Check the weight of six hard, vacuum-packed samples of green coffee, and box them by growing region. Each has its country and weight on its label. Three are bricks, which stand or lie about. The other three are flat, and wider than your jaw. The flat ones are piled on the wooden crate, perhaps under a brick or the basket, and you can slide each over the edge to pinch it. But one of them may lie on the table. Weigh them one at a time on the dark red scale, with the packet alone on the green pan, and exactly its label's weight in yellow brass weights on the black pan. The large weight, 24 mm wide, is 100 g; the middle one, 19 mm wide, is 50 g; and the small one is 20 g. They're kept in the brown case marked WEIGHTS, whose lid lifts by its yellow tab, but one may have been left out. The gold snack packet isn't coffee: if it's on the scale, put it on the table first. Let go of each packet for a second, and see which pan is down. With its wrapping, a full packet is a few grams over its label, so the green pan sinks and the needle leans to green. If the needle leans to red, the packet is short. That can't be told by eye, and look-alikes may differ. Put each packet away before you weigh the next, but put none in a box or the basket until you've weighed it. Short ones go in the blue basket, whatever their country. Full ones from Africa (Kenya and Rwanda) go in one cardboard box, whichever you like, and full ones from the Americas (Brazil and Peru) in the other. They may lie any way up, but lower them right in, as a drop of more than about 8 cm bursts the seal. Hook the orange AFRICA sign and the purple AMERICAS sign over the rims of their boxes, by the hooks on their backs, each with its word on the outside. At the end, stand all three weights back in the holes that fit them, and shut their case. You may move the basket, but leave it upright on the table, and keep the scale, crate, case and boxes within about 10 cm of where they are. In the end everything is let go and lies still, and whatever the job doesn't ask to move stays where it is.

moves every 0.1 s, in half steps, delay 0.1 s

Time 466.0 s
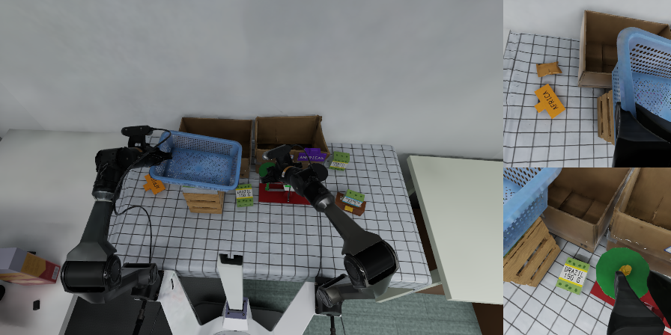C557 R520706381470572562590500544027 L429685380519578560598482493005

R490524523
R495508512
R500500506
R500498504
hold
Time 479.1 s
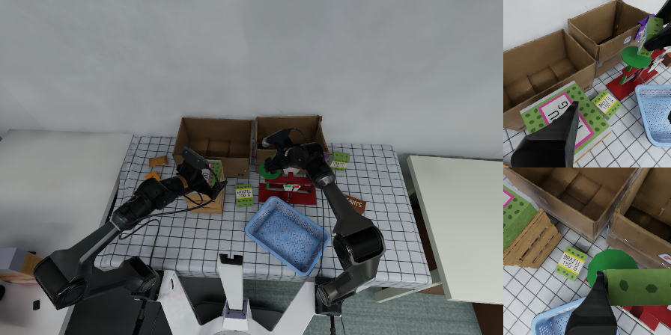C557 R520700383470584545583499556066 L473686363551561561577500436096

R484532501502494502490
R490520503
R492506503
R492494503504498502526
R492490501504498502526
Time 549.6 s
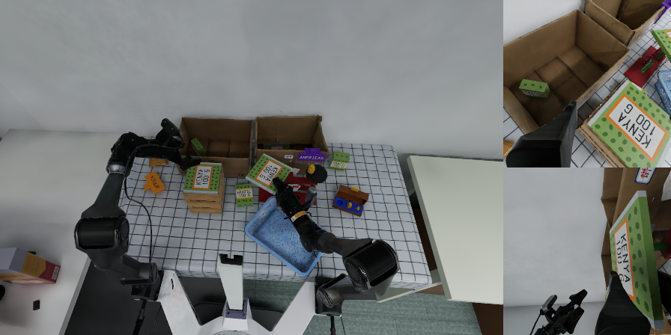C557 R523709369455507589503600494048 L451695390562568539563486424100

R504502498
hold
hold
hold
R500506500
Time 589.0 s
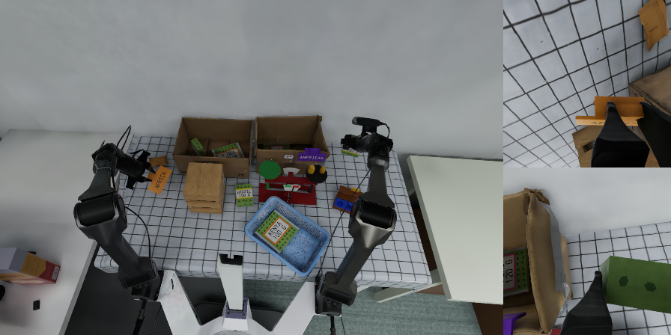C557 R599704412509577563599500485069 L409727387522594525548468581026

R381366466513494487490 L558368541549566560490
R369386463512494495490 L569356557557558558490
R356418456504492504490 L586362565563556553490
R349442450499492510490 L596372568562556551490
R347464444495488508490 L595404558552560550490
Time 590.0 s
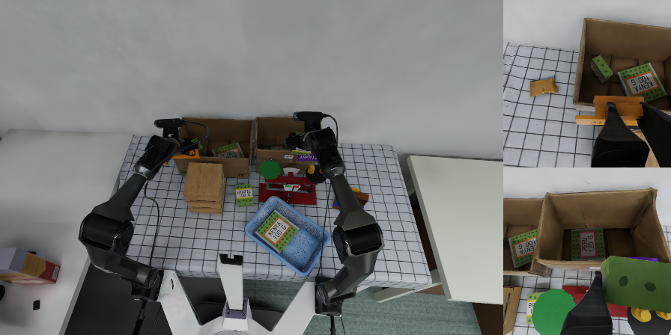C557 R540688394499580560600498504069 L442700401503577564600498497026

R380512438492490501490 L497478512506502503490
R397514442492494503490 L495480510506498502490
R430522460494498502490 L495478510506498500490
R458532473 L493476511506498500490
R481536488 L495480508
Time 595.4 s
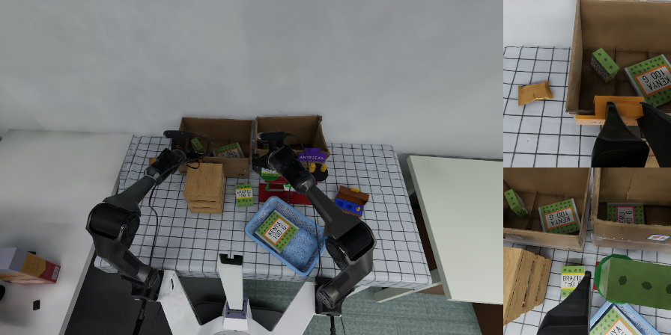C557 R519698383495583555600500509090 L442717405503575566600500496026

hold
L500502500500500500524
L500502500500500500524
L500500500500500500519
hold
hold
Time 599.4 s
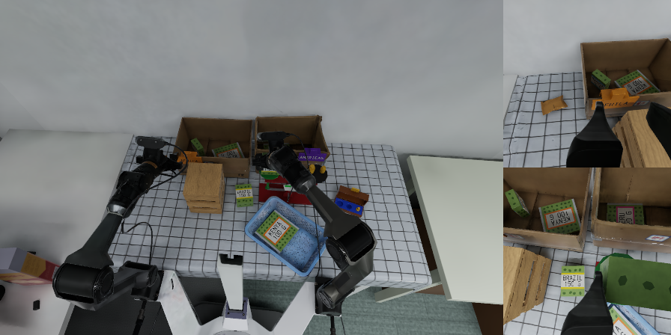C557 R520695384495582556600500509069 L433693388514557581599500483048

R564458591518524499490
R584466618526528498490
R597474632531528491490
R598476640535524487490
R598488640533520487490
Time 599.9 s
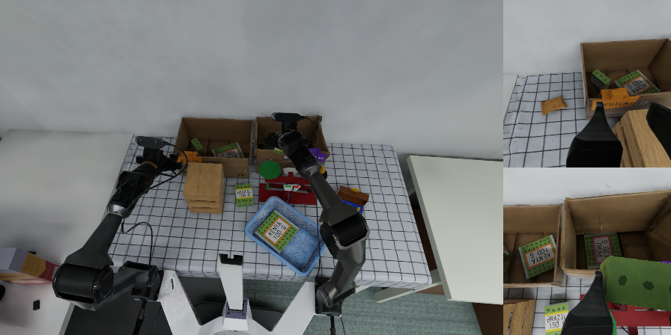C557 R535691406508574567600497491069 L433693388514557581599500483048

R596498639531520491490
R588516623526520496490
R579528610520520498490
R561552585506522503490
R548572568497526508490
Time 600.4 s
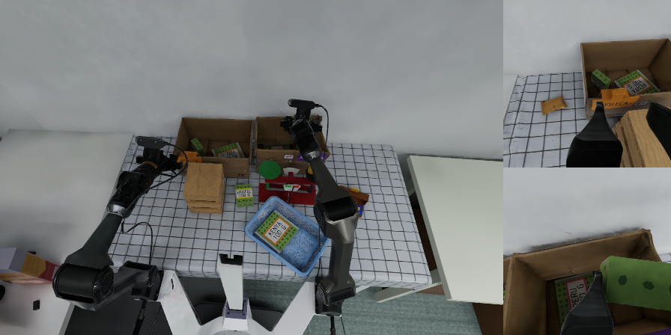C557 R552699429521565573597495477069 L433693387514557581599500483048

R538592547487530511490
R535606531481532514490
R534612517479534514490
R533616509477536516490
R532610503479534514490
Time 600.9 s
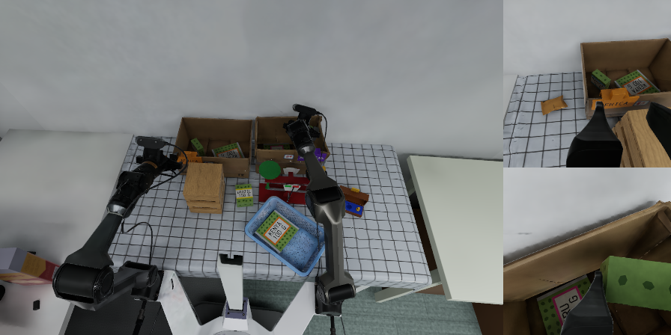C557 R557723436530575559591497458069 L433693387514557581599500483048

R530606498479532512490
R524580496487524509490
R516558497492516505490
R510526501500508502490
R508504503
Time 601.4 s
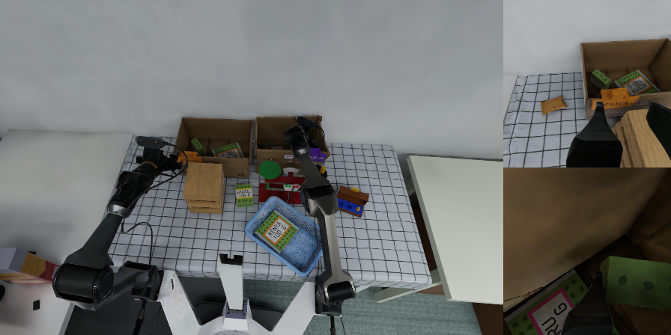C557 R560741435533583545584496446069 L433693387514557581599500483048

R508494503
R508490505
R508490505
R508488505
R508488503
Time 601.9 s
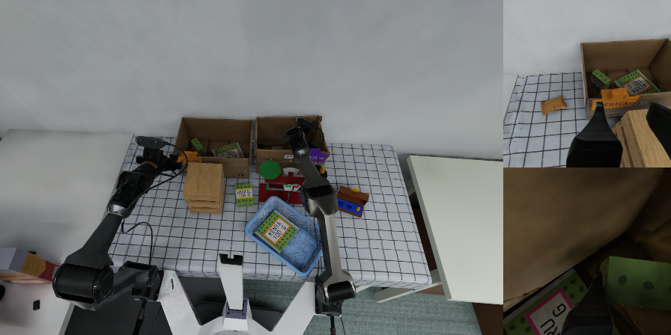C557 R560742435533583545584496445069 L433693387514557581599500483048

R508490503
R504490504
R502492502
R500492500
R500494500
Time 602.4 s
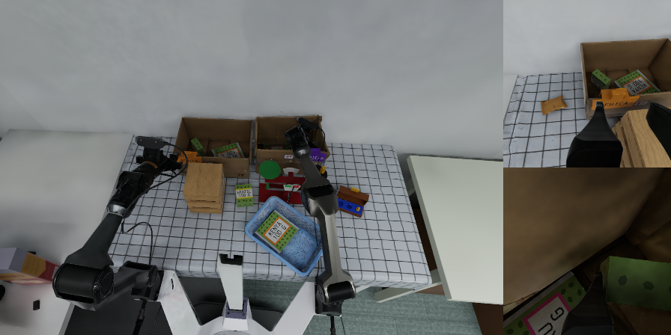C557 R561741435534582546583496445069 L433693387514557581599500483048

R500496500
hold
hold
hold
R500502500498500500520
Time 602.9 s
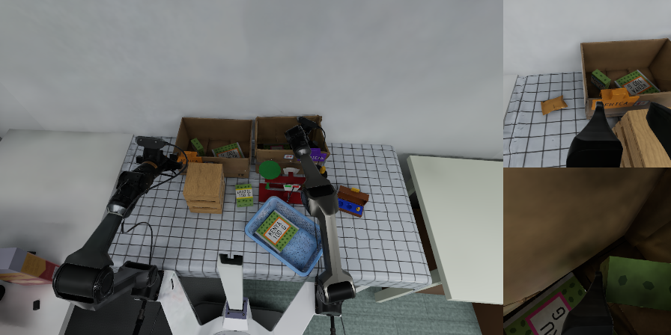C557 R561740435534582546583497445069 L433693387514557581599500483048

R500502500498500500520
R500502500498500500517
R500510496
R502514494
R500514494
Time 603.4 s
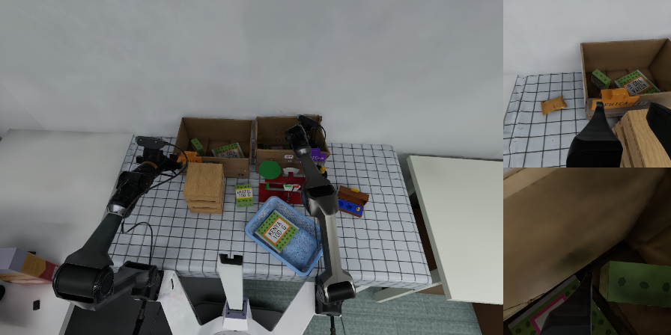C557 R561738436534581548583498445088 L433693387514557581599500483048

R500514494
R500512496
R500512496
R492474497502494500500
R486434499510488497500
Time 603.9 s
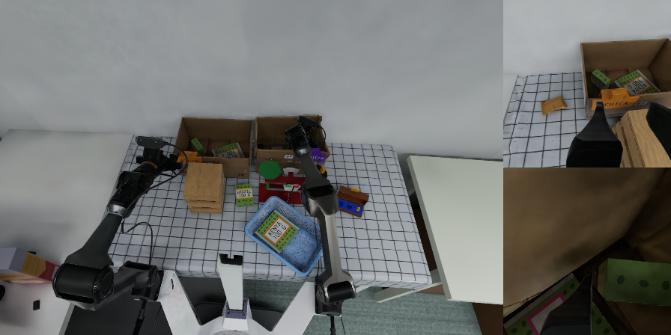C557 R561739435534582546583496445088 L433693387514557581599500483048

R476380500519476492500
R468334503531464489500
R464312499539456485500
R463310491541454481500
R458340475533460483500
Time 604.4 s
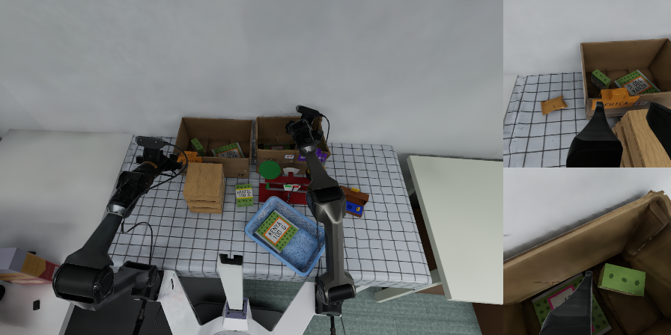C557 R558712434528571564593498463088 L433693387514557581599500483048

R453372464525466488500
R445418438510478495500
R437452421498484502500
R419488396487492509500
R408516377477496516500
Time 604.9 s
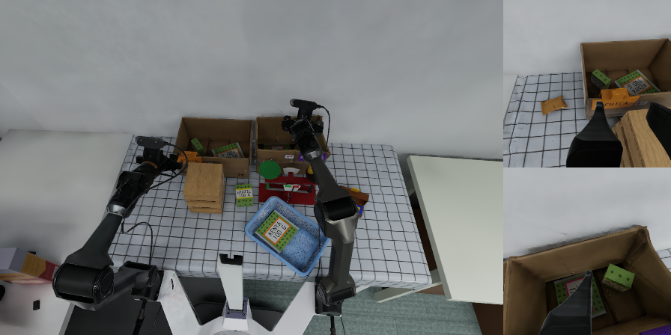C557 R548696421519567571597496478088 L433693387514557581599500483048

R398528362472502522500
R398532356470504527500
R405524349468508531505
R411520345469510535505
R415528348469512533500
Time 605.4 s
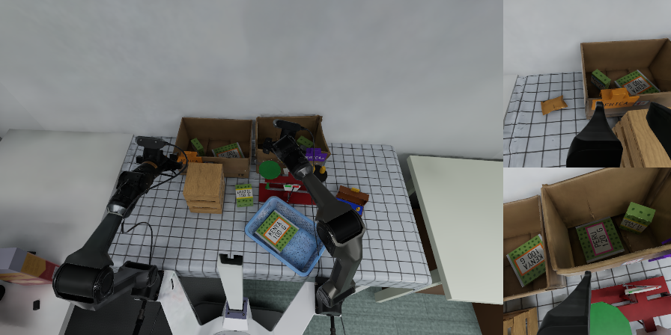C557 R528702392509584554596506474092 L433693387514557581599500483048

R416540354468514529500
R412568381475508516500
R410592405482502505500
R407616445492482495500
R404632478501466488500
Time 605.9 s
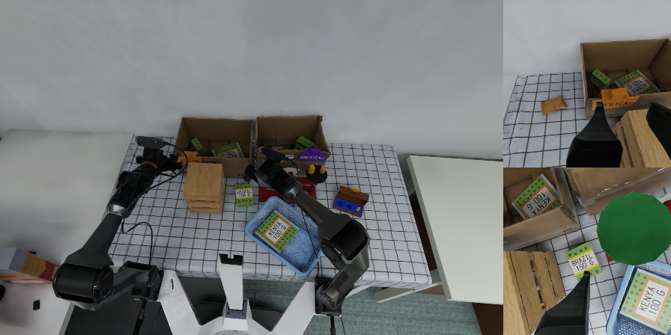C557 R511715368503592538595510470092 L433693387514557581599500483048

R413632511507450483500
R424622530511442485500
R445590535509446489500
R461566533509454493500
R478536520506472496500
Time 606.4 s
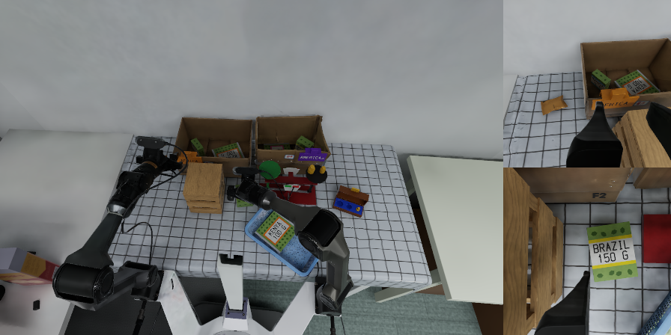C557 R498739371498591541600500503092 L433693387514557581599500483048

R489516513504484500500
R494506504502494500500
R496502502
R496502502
R496502502
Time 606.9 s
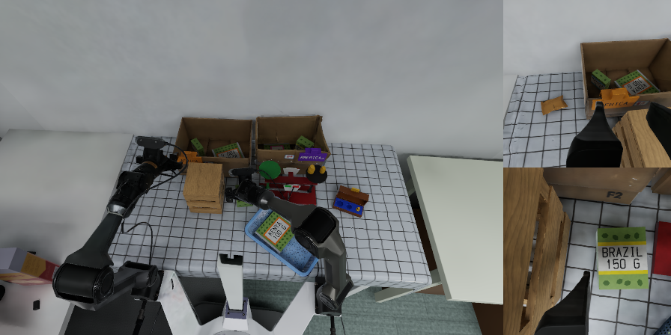C557 R497741373497591542600499509092 L433693387514557581599500483048

R496502502
hold
hold
hold
hold
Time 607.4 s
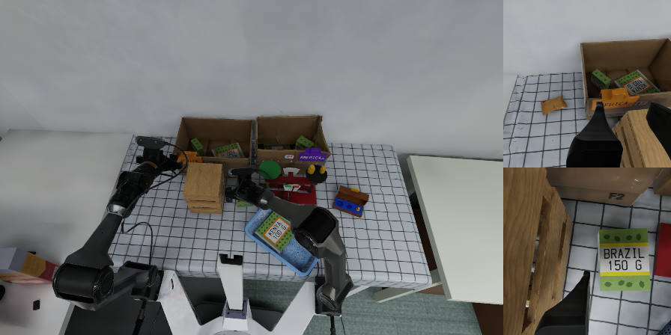C557 R496741373496591542600500510092 L433693387514557581599500483048

hold
R500522504
R499542510
R499560516
R500566520
R499554518
R499542516
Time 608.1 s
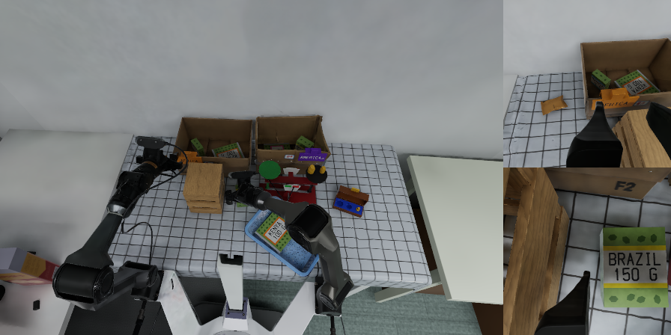C557 R496752376496591542599499511092 L433693387514557581599500483048

R501522510
R500508506
R500500502502500502460
R502498502500500502460
R502498502500502502460
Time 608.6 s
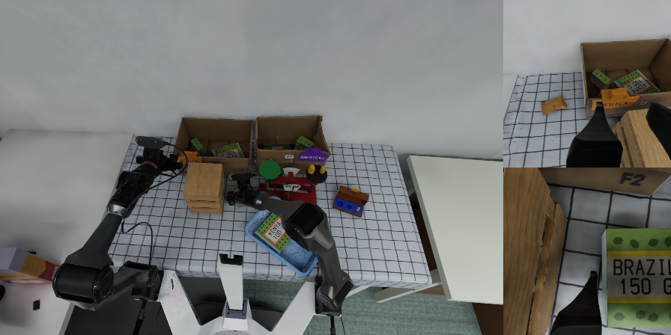C557 R496755377496590542599499511066 L433693387514557581599500483048

R502496502500502500460
R502498502500502502460
R502498502500502500460
R500464496500500500490
R499432488502498502490
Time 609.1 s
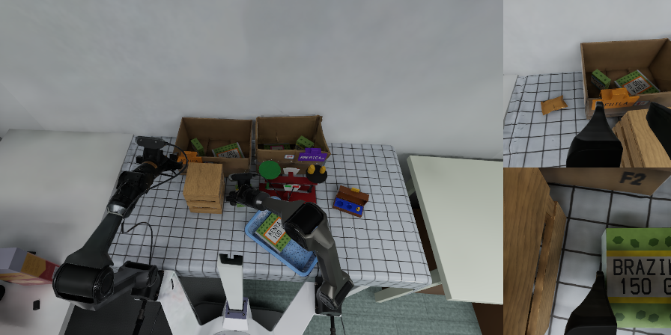C557 R496755376496591542599500511066 L433693387514557581599500483048

R501394464502492502490
R497368444504486502490
R495360440504484504490
R490352449507482507490
R487336483516468505490
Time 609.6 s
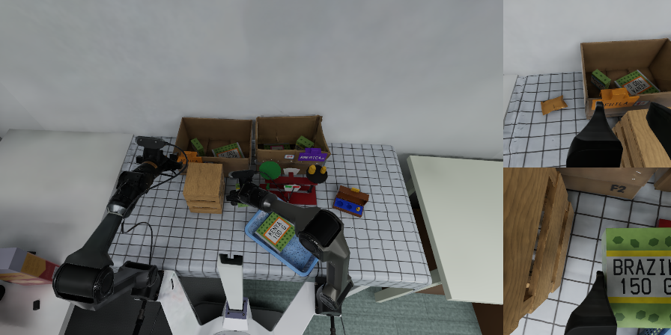C557 R497733368492590542599501516066 L433693387514557581599500483048

R487330507522452498490
R504340520525446490490
R524356524525446484490
R561390531513474489490
R585418539500498494490
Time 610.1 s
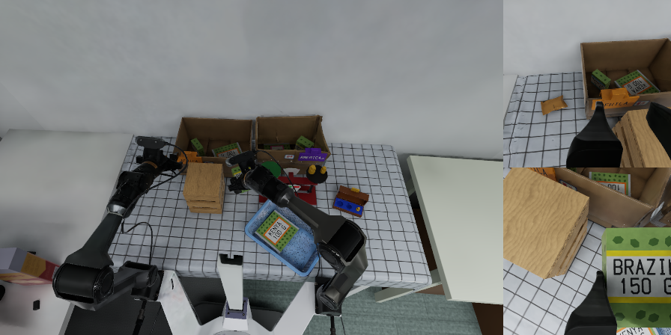C557 R500706372483585549589491545066 L433693387514557581599500483048

R600454544486522503490
R604478544481532508490
R575504532483526509490
R548522522487518507490
R517534511494506504490
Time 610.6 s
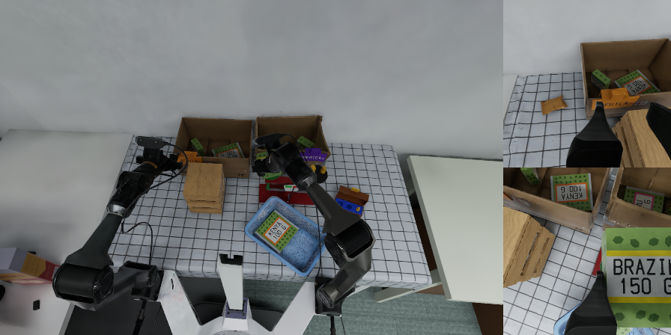C557 R520702381490590542596498527066 L433693387514557581599500483048

R500542504
R490528503
R488508505
R491496507504498504525
R490496503502498502525
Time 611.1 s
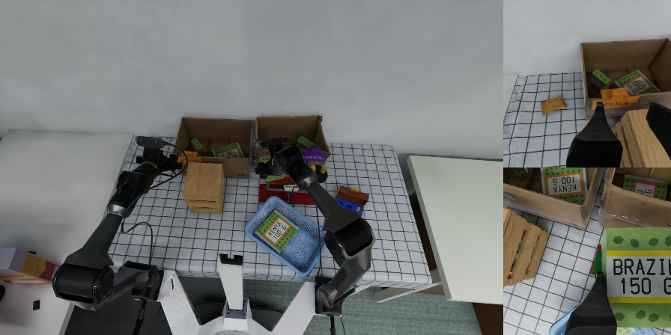C557 R521708381490591541596499526069 L433693387514557581599500483048

R492498503502498502521
R494498500
R494498500
R496500498
hold
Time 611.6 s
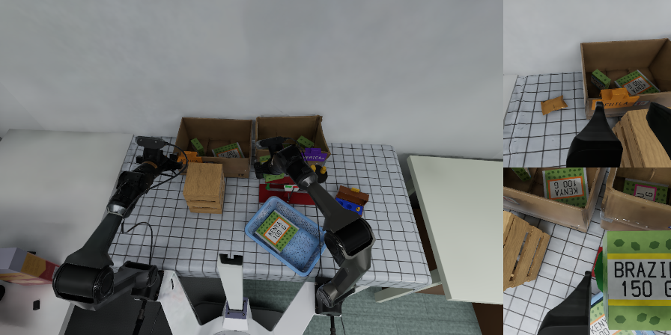C557 R520708381489590542596499527090 L433693387514557581599500483048

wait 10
R500500500500500500460
R500500500500500500460
R500500500500500500460
R500500500500500500460
R500500500500500500460
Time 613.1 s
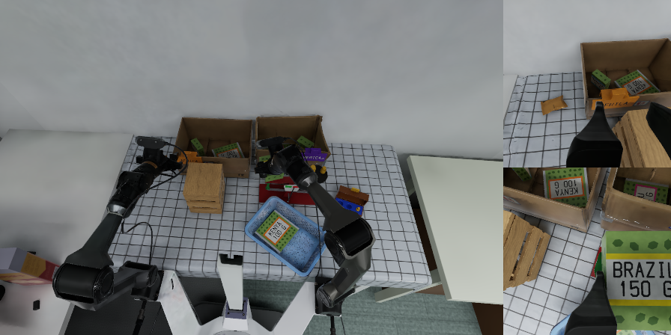C557 R520708381489590542596500527066 L433693387514557581599500483048

R500500500500500500460
R502478496
R503456490
R515448465500500502490
R525446442504500506490
R539462411507502509490
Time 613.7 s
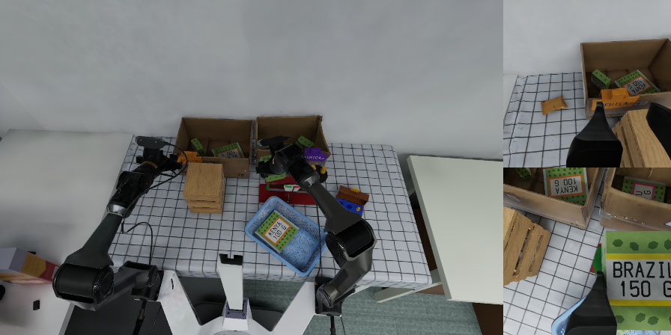C557 R522703377488590541596500527066 L433693387514557581599500483048

R547482392509502511490
R543516394507502511490
R534540405505502512490
R525574414499500510490
R519598416495498510490
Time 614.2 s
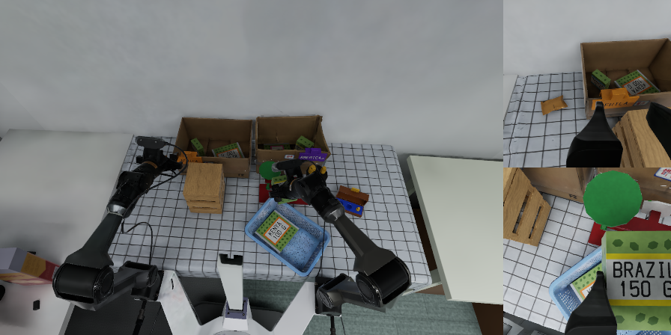C557 R532709355484590542596504527066 L433693387514557581599500483048

R519610414495500510490
R519610414497500512490
R526608428500500506490
R531608443504500502490
R537602467505498494490
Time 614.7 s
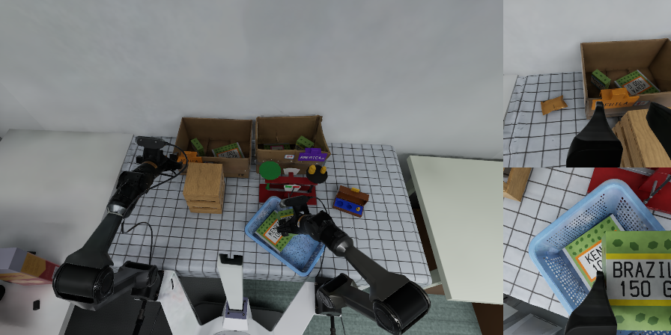C557 R538735335482592536596509527066 L433693387514557581599500483048

R543594484509494485490
R528572500509492487490
R516558505505496492490
R505532510
R501512510
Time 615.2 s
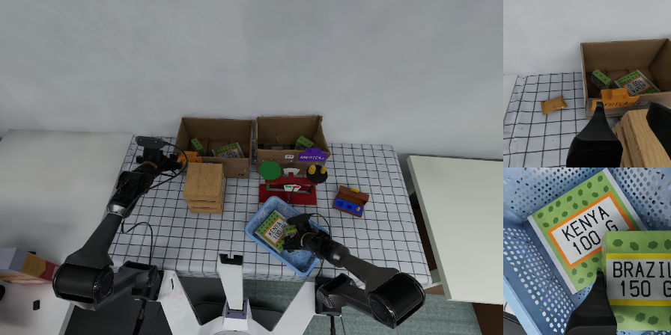C557 R544750332487592537595501531066 L433693387514557581599500483048

R499502508
R500500506
R500500506
R500500504
R500500504
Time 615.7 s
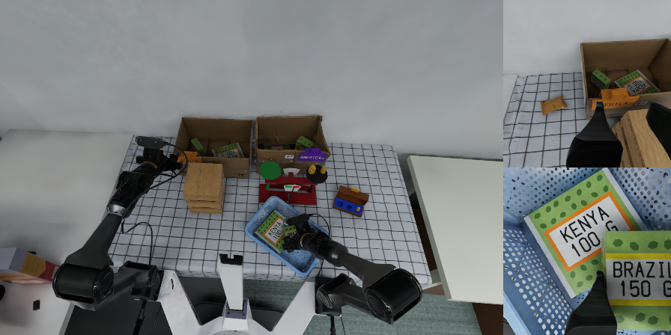C557 R544751332487592538595501531066 L433693387514557581599500483048

hold
hold
hold
hold
R500498502502500502524
